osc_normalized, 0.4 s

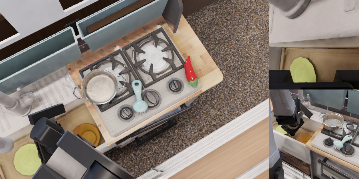R 293 226 -85, 44 52 -74, 3 -83 -56, 25. Camera 150 -1 767, 21 -12 -97, -50 -87 0

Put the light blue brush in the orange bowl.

[-0.002, -0.004, -0.005, 0.000, 0.000, 0.000, 0.33]
